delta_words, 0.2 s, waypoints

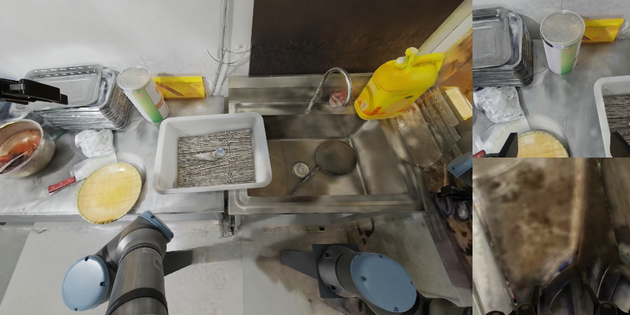R 817 734 170, 4 99 10, 94 0 -34, 44. L -431 329 298, 0 87 49, 100 1 -1, 88. Camera 757, -1 91 42, 100 1 0

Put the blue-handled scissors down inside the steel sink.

R left 11 up 7 away 3 tipaway 0 close 40
